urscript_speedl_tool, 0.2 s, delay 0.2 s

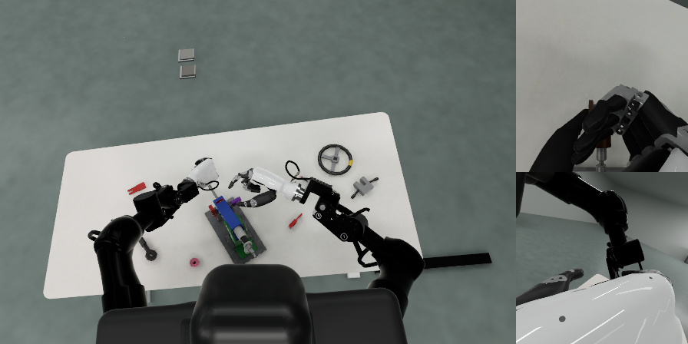R -78 891 336, -88 -5 -48, -43 -35 83, 43, tips -36 114 223, -29 172 204, -40 120 159, -60 125 150, -80 130 142. L -217 1171 515, -17 95 26, 85 0 53, 31, tips 36 120 224, 31 168 207, 41 123 159, 61 128 151, 82 135 145. Camera 1224, -1 91 41, 100 2 0

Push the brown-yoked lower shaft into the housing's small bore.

speedl(in_tool([0.000, 0.000, 0.000, 0.00, 0.00, 0.00]), a=5) # right
rq_move(136) # right
set_thumb([0.000, 0.000, 0.000]) # right
set_index([0.000, 0.000, 0.000]) # right
set_middle([0.000, 0.000, 0.000]) # right
set_ring([0.000, 0.000, 0.000]) # right
set_little([0.000, 0.000, 0.000]) # right
speedl(in_tool([-0.009, 0.001, -0.003, 0.00, 0.00, 0.00]), a=5) # left
rq_move(255) # left
set_thumb([0.000, 0.000, 0.000]) # left
set_index([0.000, 0.000, 0.000]) # left
set_middle([0.000, 0.000, 0.000]) # left
set_ring([0.000, 0.000, 0.000]) # left
set_little([0.000, 0.000, 0.000]) # left
